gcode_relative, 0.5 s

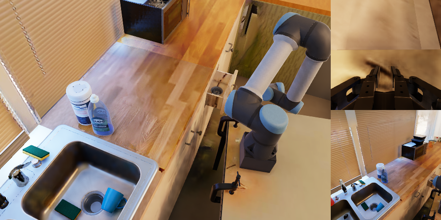R 99 -490 67, 82 -19 -53, 23 97 0, 21. Camera 303 741 1268, 13 -64 -75, -98 -19 0

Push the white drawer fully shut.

G91 G1 X26.7 Y-6.2 Z0.2
